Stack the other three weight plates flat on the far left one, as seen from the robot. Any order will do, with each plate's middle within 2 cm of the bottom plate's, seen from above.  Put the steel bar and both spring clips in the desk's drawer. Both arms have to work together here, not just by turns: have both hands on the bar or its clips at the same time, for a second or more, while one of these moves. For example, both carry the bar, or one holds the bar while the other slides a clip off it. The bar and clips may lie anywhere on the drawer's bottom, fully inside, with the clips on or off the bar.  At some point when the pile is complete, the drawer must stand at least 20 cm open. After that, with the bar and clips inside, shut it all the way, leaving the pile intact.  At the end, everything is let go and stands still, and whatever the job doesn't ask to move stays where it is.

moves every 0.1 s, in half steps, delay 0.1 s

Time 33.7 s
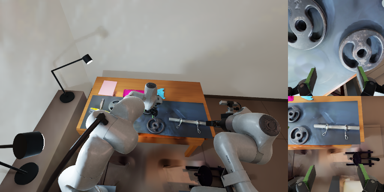C549 R605676348502586550600502494087e581635198 L520750412503600502572499431084e471631315

L526564433495472505500
L521576436495478507494
L512586444495480507494
L507594449495482507494
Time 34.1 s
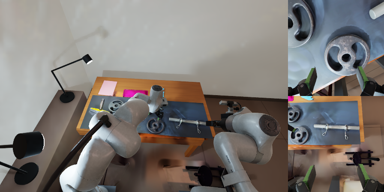C549 R605676348502586550600502494087e581635198 L530750406503600501581498441081e474631313

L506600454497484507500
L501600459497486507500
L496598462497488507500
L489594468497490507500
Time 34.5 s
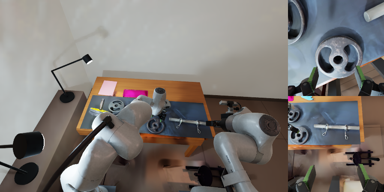C549 R605676348502586550600502494087e581635198 L534753402503600501584498446078e476632312

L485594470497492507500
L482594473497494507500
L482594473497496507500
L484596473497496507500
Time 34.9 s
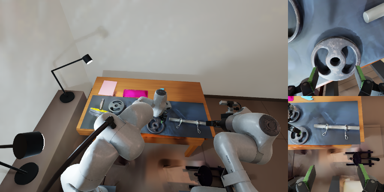C549 R605676348502586550600502494087e581635198 L536755401503600501585498448078e477633312

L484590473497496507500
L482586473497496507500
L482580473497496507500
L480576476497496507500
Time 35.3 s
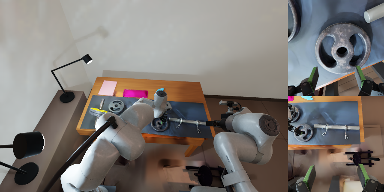C549 R605676348502586550600502494087e581635198 L536758401503600501586498448078e478635313

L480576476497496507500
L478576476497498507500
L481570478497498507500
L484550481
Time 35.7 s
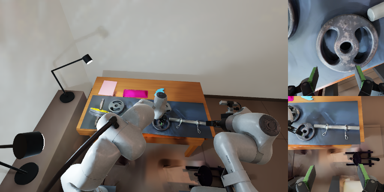C549 R605676348502586550600502494087e581635198 L535763400501600501586499449078e479636313

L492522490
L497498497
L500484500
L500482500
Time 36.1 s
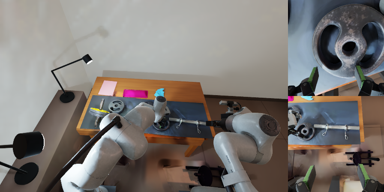C549 R605676348502586550600502494087e581635198 L534769398499600500586500450078e481638314

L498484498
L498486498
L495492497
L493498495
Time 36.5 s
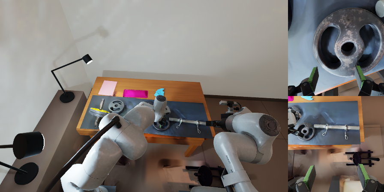C549 R605676348502586550600502494087e581635198 L535767399500600501586500450078e481638314

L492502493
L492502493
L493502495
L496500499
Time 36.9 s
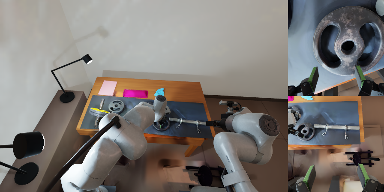C549 R605676348502586550600502494087e581635198 L534767398500600500587500450078e480637314

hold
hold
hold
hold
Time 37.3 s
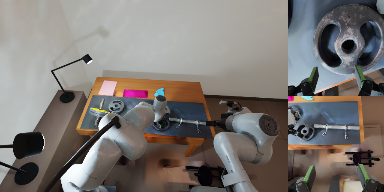C549 R605676348502586550600502494087e581635198 L534767398500600500586500450078e480637314

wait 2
L512500508
L525500513500498500500
L541500520
L553500525500496500500
L556506531
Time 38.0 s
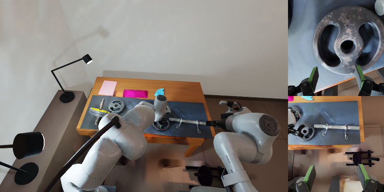C549 R605676348502586550600502494087e581635198 L535766398500600500587500450078e480637314

L554514533
L548522532
L543524529502498500500
L541524528
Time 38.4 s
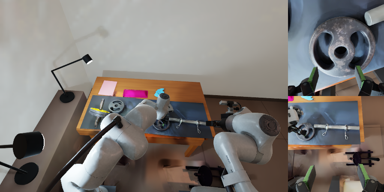C549 R605676348502586550600502494087e581635198 L540764400500600499588500452078e482639315

L539522526
L538520524
L538518524
L533518521
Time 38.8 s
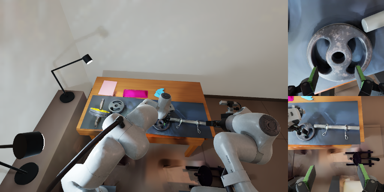C549 R605676348502586550600502494087e581635198 L543765401500600500588500453078e483642316

L527520519
L522520516
L520520514
L520518514
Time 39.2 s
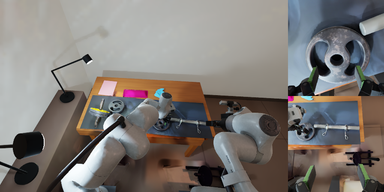C549 R605676348502586550600502494087e581635198 L544765402500600500588500453078e484643316

L520518514
L520516514
L517512513
L512504510
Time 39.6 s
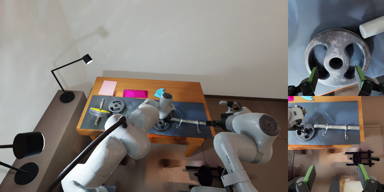C549 R605676348502586550600502494087e581635198 L545767403500600500588500452078e485645317

L507498505
L502494502
L500492498
L497494497
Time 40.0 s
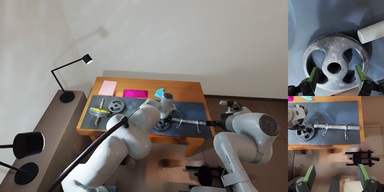C549 R605676348502586550600502494087e581635198 L547768404500600501588501452078e486647318

L495496495
L497496495
L497496495
L499496494
L498496492
L498496492
L501502494
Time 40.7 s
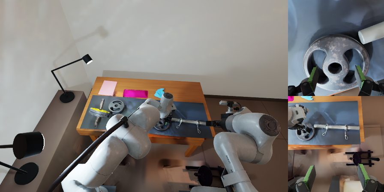C549 R605676348502586550600502494087e581635198 L547768405500600501588500452078e486647318

L503508495
L503522495
L502536498
L500548500
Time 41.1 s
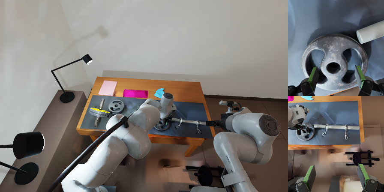C549 R605676348502586550600502494087e581635198 L547768404500600500588500452078e486647318

L501558506
L502554510
L505548513
L507534515504502499493
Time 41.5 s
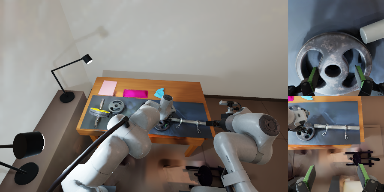C549 R605676348502586550600502494087e581635198 L546773402500600498588500453078e486649319

L508522517504504499493
L510516516504504499486
L512514516504504499493
L514514515504504499460
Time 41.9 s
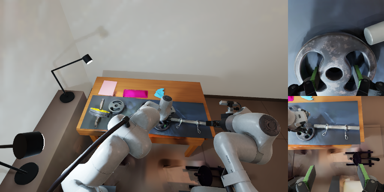C549 R605676348502586550600502494087e581635198 L545775403499600498588500453068e486650319

L517514511503504497460
L517514511503504497460
L519514510503504497460
L517500511503504497490
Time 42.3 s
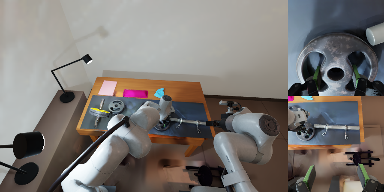C549 R605676348502586550600502494087e581635198 L545775403499600498588500453064e486649319

L517486511503504497490
L516446509503504497490
L514406509503504497490
L514360507504504499490
L511316506504504499490
L510320508506504499490
L505340511508504498490
L471346525508508498490
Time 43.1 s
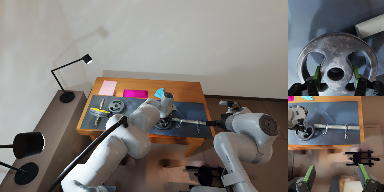C549 R605676348502586550600502494087e581635198 L547765402500600496588498452064e485646318

L437352532508512500490
L435372531507512503490
L416388537506514501490
L406404537506516501490
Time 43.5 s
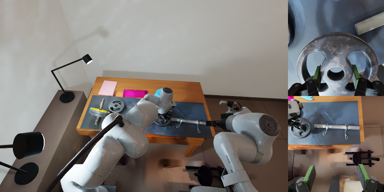C549 R605676348502586550600502494087e581635198 L544757405500600497586498449064e481641317

L398414541506520501490
L419418532506516501490
L418418535508516498490
L418416537510518498490
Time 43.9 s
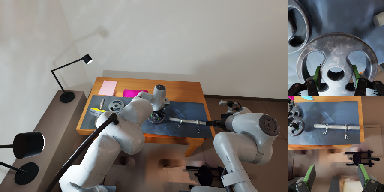C549 R605676348502586550600502494087e581635198 L532756409499600496582498443064e477639319

L411414542510522498490
L428414534510516498490
L422412538510516498490
L419414540510518498490
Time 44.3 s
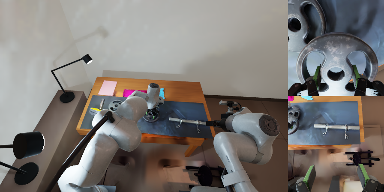C549 R605676348502586550600502494087e581635198 L521757414499600495578498438064e473638321

L411414542510522498490
L428414534510518498490
L422414538510518498490
L420414538510518498490
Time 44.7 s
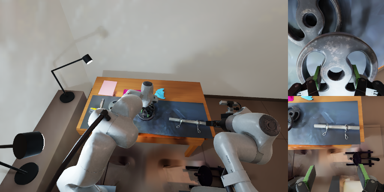C549 R605676348502586550600502494087e581635198 L510757418499600495573497432064e469637323

L413414542510520498490
L430414534510516500490
L424416537510518500490
L420416538510520500490
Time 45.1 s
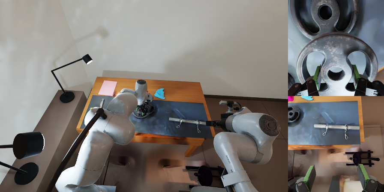C549 R605676348502586550600502494087e581635198 L500757423499600495568497427064e466637325

L413416542510522498490
L430416534510516498490
L424416537510516498490
L423418540510518500490
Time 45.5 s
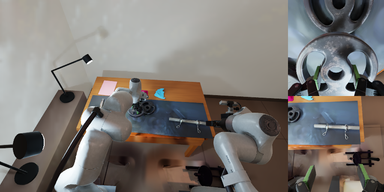C549 R605676348502586550600502494087e581635198 L489757427500600495562496422064e462637327

L415418543510522500490
L432418537510518500490
L427420543510518500490
L424420547510518500490
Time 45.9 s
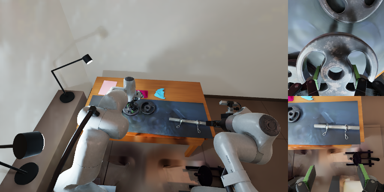C549 R605676348502586550600502494087e581635198 L478757430500600495556496417064e458637329

L416422553510522500490
L433422548510518500490
L428422555510518500490
L425424560511518502490
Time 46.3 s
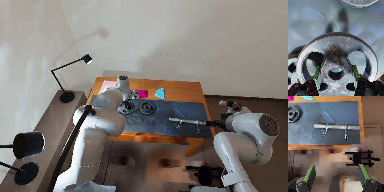C549 R605676348502586550600502494087e581635198 L468757433501600495550495413064e454637331

L420426565511520502490
L433428558509516502490
L434430555509516502490
L442432552507516503490
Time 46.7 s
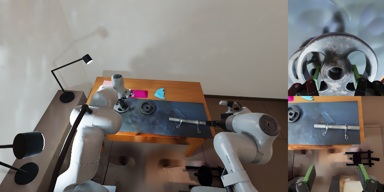C549 R605676348502586550600502494087e581635198 L458757438502600497543496410064e450638333

L447430549507516503490
L451430546507514503490
L457428544507512505490
L462426539507510505490
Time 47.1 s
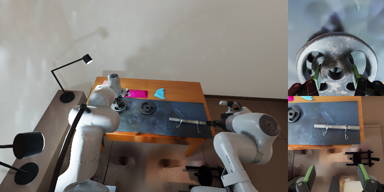C549 R605676348502586550600502494087e581635198 L451758441502600497539497408064e447640335

L473424535507508505490
L480428531505508503490
L484434528505506503490
L484440528505506503490
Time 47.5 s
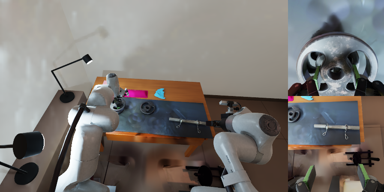C549 R605676348502586550600502494087e581635198 L448759443502600497537497407064e446641336

L482442529507506503490
L482442529507506503490
L482436531507506503490
L485430532509504504490
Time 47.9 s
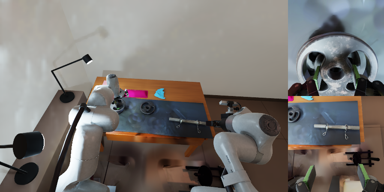C549 R605676348502586550600502494087e581635198 L448761442502600496536496407064e446643337

L486424532509504504490
L486422532509504504490
L486422532509504504490
L486424532509504504490
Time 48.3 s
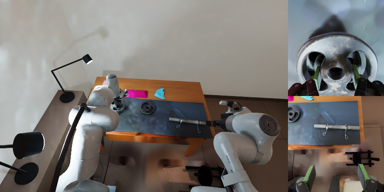C549 R605676348502586550600502494087e581635198 L448761443501600496535496407064e446643337

L489428525507504503490
L490442510
L493464495
L497488488
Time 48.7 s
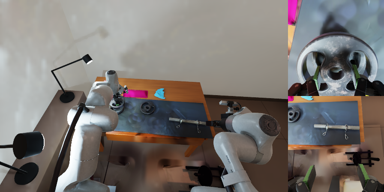C549 R605676348502586550600502494087e581635198 L446752448500600500534500406064e445642337

L499508488
L502518489
L502518491
L503514497
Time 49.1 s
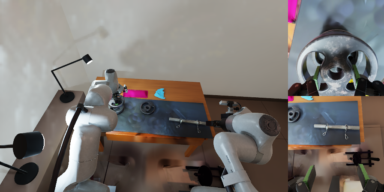C549 R605676348502586550600502494087e581635198 L445751446500600499534499406064e445640336

L505506505
L506500509
L505498511
L504500507
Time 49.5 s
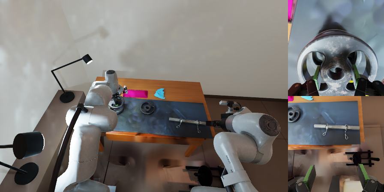C549 R605676348502586550600502494087e581635198 L446752445500600499534499406064e445640336

L501500504
hold
hold
hold
R506514501502496502465 L497512503
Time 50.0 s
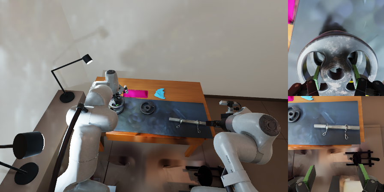C549 R605676348502586550600502494087e581635198 L446752446500600499533499406064e445640336

R512526499507492503465 L494524501
R525552501511486504467 L490538502
R533576499516480507483 L488548503
R534586497518478506500 L486552501
